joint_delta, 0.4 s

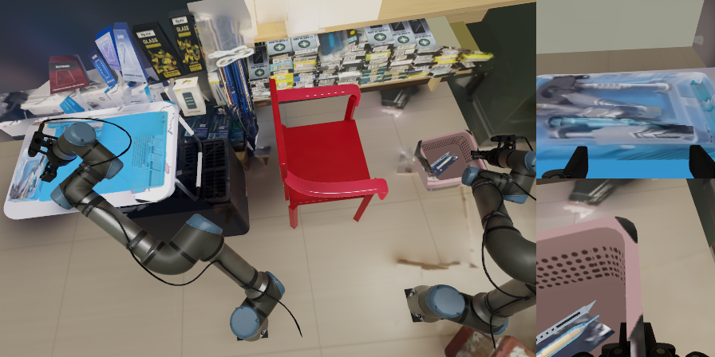R joints -115 -104 -105 -29 109 -16, 587 -707 245, 62 6 -78, -3 -99 -10, 12. L joints -43 -129 -23 -71 122 -26, 571 1008 617, 5 83 -55, 100 -6 0, 83. Camera -21 171 1516, 43 4 -90, -10 -99 -9

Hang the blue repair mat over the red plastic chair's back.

R477385468639512480488 L522457572487481521501
